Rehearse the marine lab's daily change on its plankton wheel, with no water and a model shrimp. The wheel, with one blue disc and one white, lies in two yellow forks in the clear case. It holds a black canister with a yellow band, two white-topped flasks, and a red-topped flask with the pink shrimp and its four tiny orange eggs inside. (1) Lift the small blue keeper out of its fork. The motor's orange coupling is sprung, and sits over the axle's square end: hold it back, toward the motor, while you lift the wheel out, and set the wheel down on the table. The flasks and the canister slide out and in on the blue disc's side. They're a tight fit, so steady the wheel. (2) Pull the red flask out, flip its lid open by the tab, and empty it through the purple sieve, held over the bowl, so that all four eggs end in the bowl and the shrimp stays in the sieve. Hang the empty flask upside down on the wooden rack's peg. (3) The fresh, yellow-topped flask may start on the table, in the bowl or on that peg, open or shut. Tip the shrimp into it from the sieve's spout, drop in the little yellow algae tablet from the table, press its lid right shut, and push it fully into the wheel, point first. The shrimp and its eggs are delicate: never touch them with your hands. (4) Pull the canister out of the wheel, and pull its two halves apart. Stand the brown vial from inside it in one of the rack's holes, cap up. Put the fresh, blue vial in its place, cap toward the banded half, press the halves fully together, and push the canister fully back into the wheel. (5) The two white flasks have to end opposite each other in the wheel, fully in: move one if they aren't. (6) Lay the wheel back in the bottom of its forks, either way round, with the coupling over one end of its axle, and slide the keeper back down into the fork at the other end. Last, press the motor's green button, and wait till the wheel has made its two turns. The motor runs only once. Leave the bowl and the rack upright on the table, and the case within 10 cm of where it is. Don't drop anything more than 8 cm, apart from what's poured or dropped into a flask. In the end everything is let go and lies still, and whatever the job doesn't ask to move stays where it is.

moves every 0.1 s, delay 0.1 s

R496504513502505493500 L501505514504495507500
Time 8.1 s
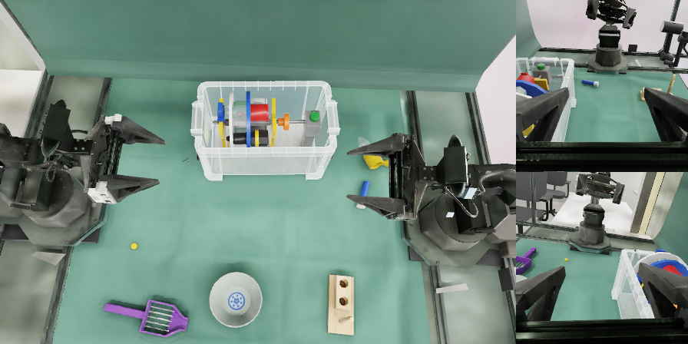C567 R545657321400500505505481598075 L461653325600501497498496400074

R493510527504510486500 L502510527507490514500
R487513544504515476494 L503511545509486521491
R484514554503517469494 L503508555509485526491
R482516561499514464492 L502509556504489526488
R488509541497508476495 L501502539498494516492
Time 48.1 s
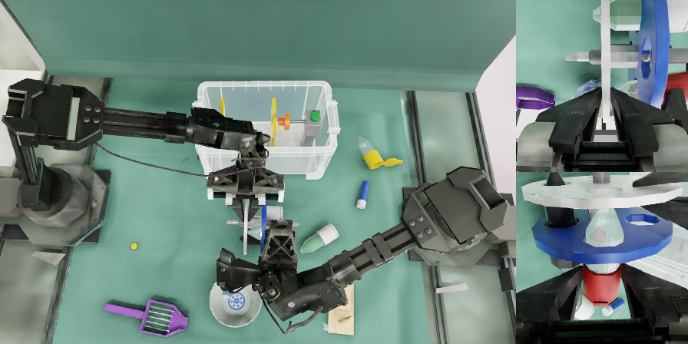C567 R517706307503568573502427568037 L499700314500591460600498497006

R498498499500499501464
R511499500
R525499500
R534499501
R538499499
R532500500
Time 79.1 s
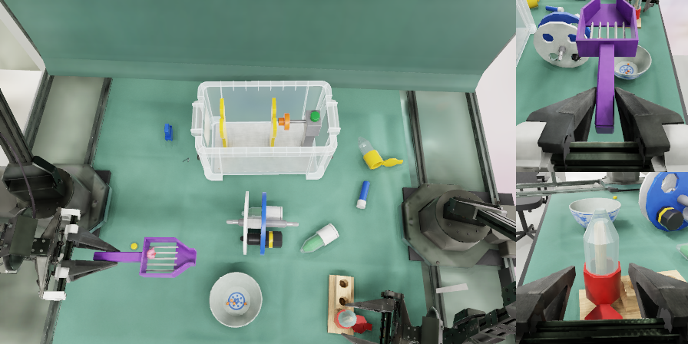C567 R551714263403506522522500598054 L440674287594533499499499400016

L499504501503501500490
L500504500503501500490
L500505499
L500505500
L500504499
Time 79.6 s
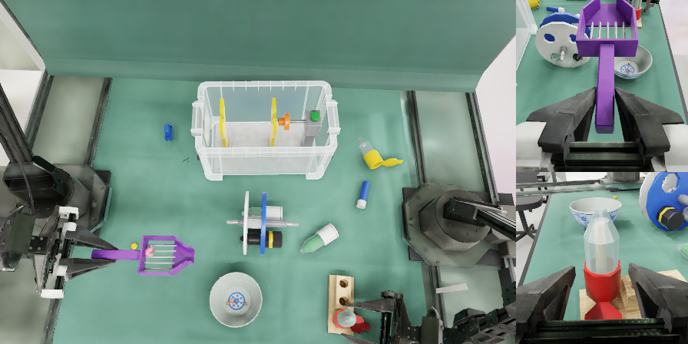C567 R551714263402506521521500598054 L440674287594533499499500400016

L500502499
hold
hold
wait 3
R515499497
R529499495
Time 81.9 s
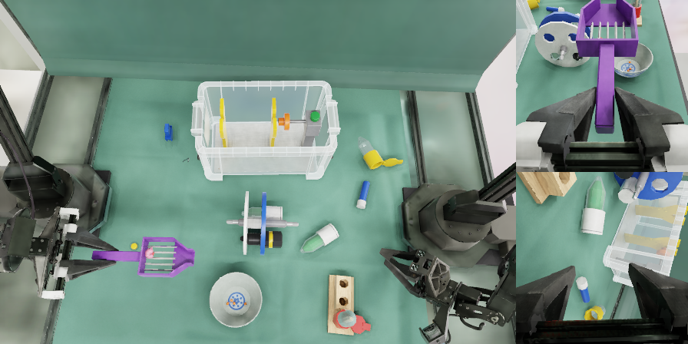C567 R573704297431551551451415518054 L440675287594533499499502400016

R509500536505497468500
R509500534501498469500
R508501534499499471500
R508501534498500473500
R507501533497501474500
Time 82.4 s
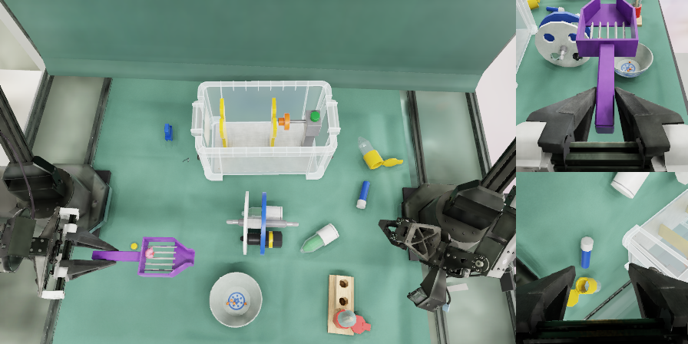C567 R577702313458577549417446513054 L440675287594533499499502400016

R506501532496502475500
R504500529494502477500
R502499528493502479500
R501499527491501480500
R499500527489500481500
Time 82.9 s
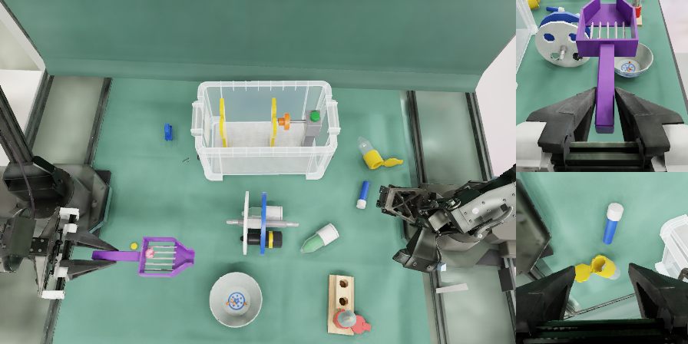C567 R580702327486589543404477516054 L440675287594533499499502400016

R498500528488499483500
R496501528486496487500
R496501529485494489500
R494502529484491493500
R494503530484488496500
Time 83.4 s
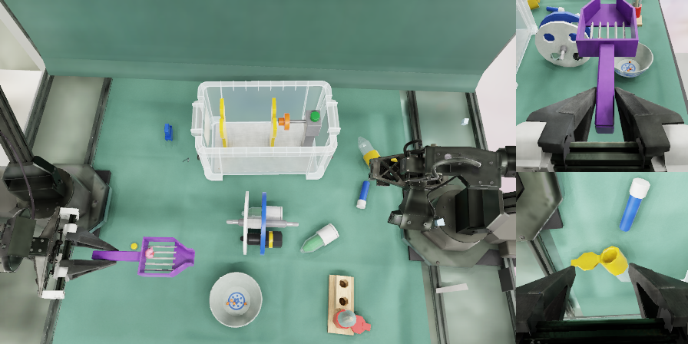C567 R582702342505597523400504507054 L440675287594533499499502400016

R492503530485485499500
R492504531485483502500
R490505532487481505500
R491505533489480507500
R490510528492481507500
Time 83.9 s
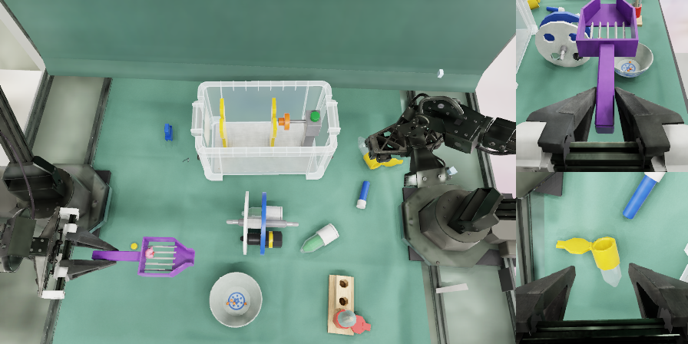C567 R582703355498600504403499476054 L440675287594533499499502400016

R491515524494484507500
R492519514496491504500
R493520508498497502500
R494515502
R497510500
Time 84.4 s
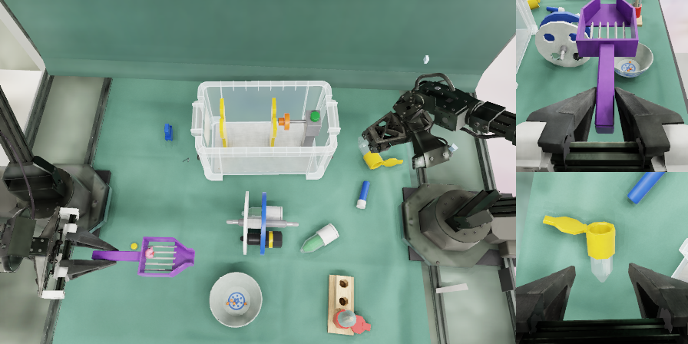C567 R580708361492600500407493464054 L440675287594533499499502400016

R498506499
R498505498
R498505499
R498505499
R498504499
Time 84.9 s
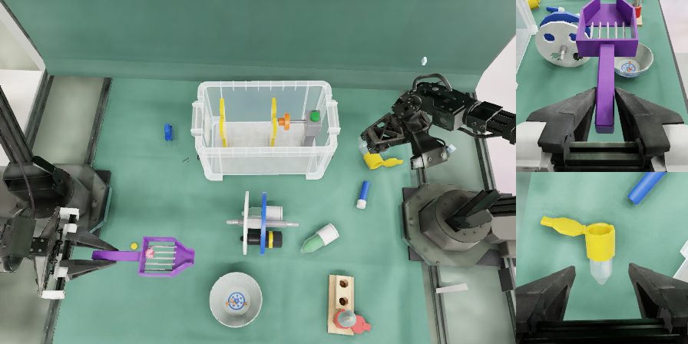C567 R580710361492600499407492463054 L440675287594533499499502400016

R499502500
hold
hold
hold
hold
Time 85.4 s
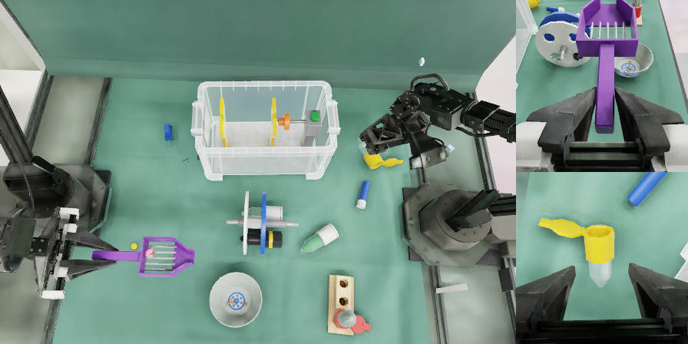C567 R579711361492600498407492463054 L440675287594533499499502400016

R500509498501499498500
R501519496502499496500
R501524496503499496500
R501525497502500497500
R501521498
R501518499
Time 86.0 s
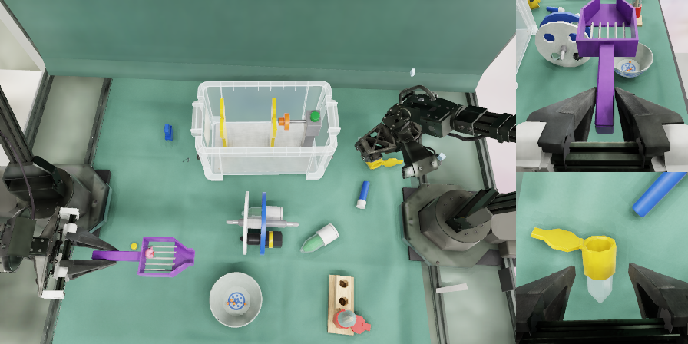C567 R579719360496600500408497462054 L440675287594533499499502400016

R502516499
R501514500
R501509499
R502504499
R502502499
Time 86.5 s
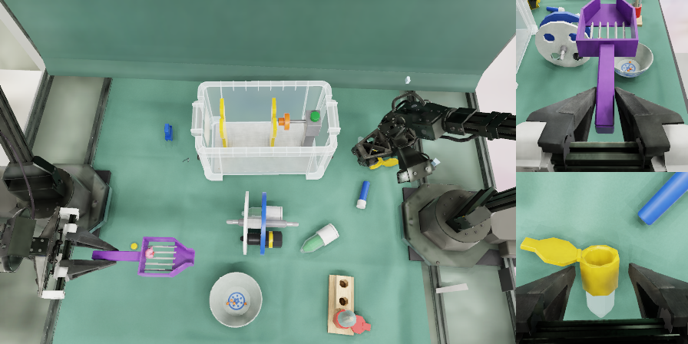C567 R579724360496600501408497462054 L440675287594533499499502400016

hold
R502501499500500500460
R502500499500500500460
R501500500500500500460
R501500500500500500465
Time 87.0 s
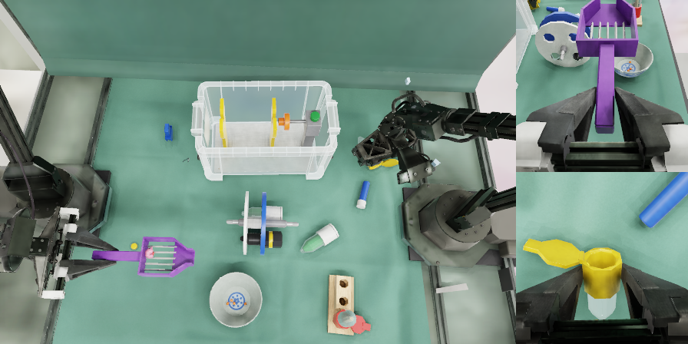C567 R579724360497600500408497462036 L440675287594533499499502400016

R501500500500500500465
R501500500500500500465
R500486499
R500473498501501500490
R496470488507507502490
R491472480513512505490
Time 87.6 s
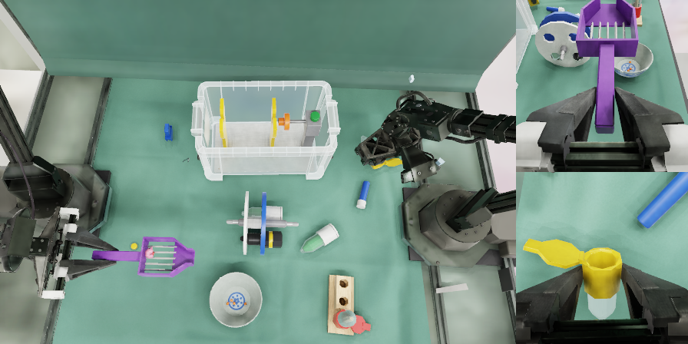C567 R580718358497600503406498466036 L440675287594533499499502400016

R486478470514512510490
R483482466514511513490
R480484466511511517490
R476484465509509519490
R472484465504509521490
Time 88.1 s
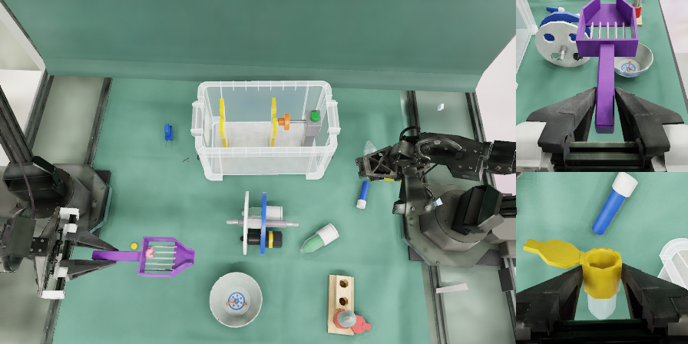C567 R573710344481595524402484487036 L440675287594533499499502400016

R469484464501509521490
R465483464497511521490
R463483463494511521490
R459481463490513520490
R455478463488515520490
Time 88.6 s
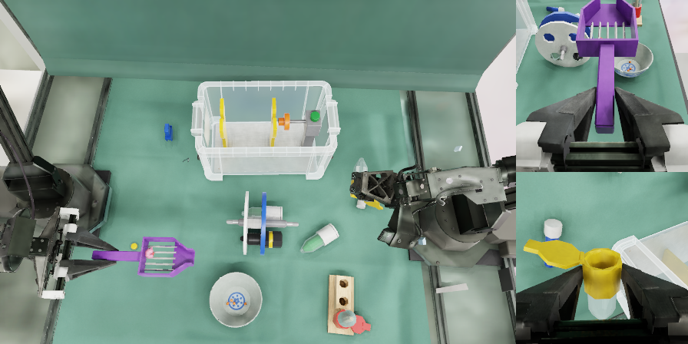C567 R559704329457586527412454508036 L440675287594533499499502400016

R452478463485517519490
R451477461483518519490
R451477462481519519490
R451476462480518518490
R452477463479518517490
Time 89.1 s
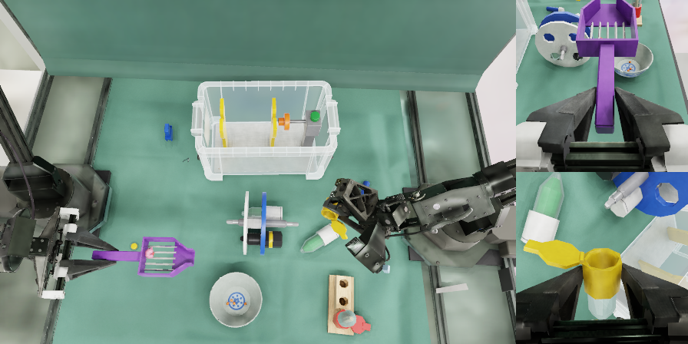C567 R540697315443579523436439547036 L440675287594533499499502400016

R454478464478518517490
R455478464477517517490
R456477464476517516490
R457476465475516515490 L512497501500500503490
R459476466474516515490 L523493502500500505490
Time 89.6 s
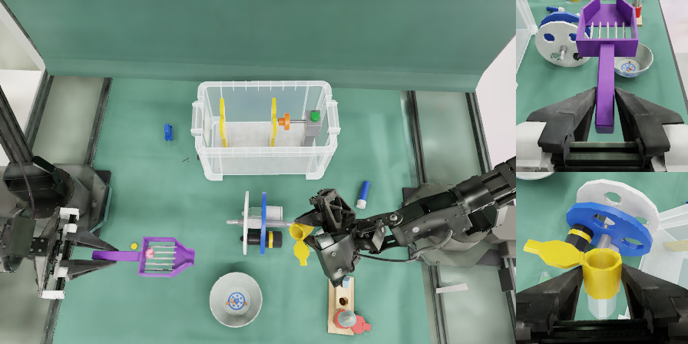C567 R524691304432571518467448579036 L440675286594534499498502400016

R461477466474515514490 L533490505499499507490
R462476465473514514490 L536487505498499508490
R464476466474512513490 L535487504498500508490
R467477469474511512490 L533487502497500508490
R473479473479508510490 L527489501497500506490
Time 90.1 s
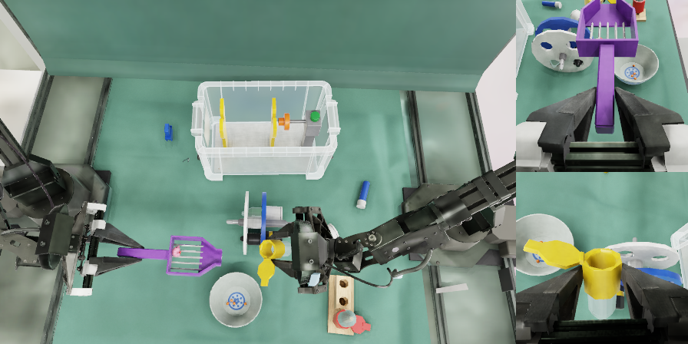C567 R509685292423563511497480598036 L454672288590545499497504400016

R478480477483506508490 L522491501497500505490
R486483484490503505490 L513494500498500502490
R492487490495500504490 L506495499
R495488493497500503490 L502496499
R495488494498499503490 L501496499
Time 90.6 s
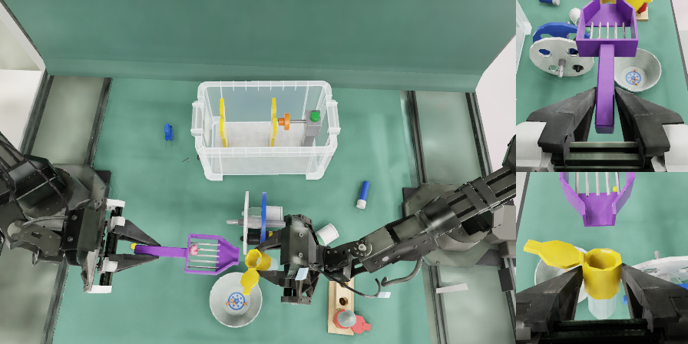C567 R504683287420559507506497600036 L460671288587549499497503400016

R496490495498499503490 L501496498
R496489495498499503490 L501496498
R497490495498499502490 L501496499
R498493498 L501497499
R499495498
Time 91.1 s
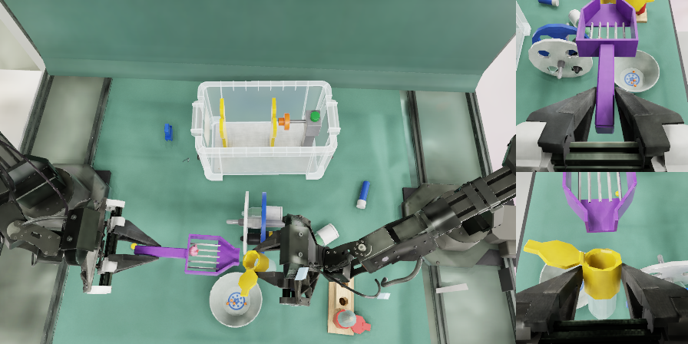C567 R503681286419558505506499600036 L460670288587549498497503400016

R500496499
R500498500
hold
hold
hold
hold
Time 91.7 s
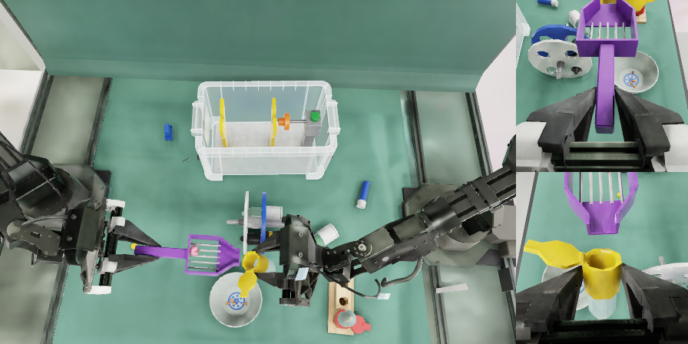C567 R503681286418558505506500600036 L461670288587549498497502400016

hold
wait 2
L505494501500501509490
L510488502501502517490
L513483502499500519490
L512484501498499520490
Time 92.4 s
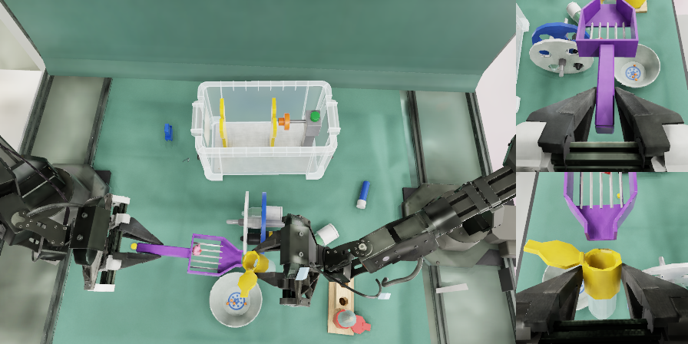C567 R503680286418557505506500600036 L463666288581559498494505400016

L510484497498499519490
L510484496497499518490
L508487497498499515490
L508489497498499513490
L508489497499499512490
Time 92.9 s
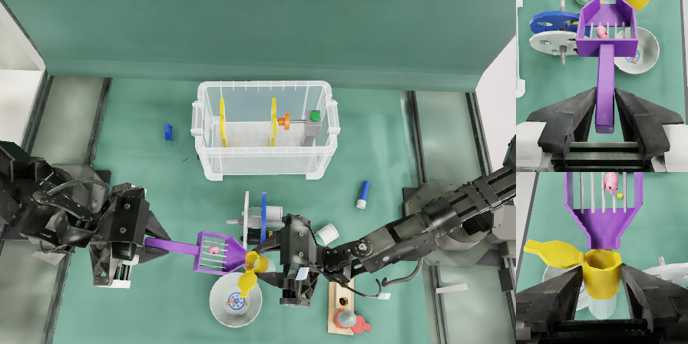C567 R503680286418557505506500600036 L467659288562579499493504400016

L507489498499500512490
L507490498499500512490
L508490498499499512490
L509490498499499512490
L509490498500500512490
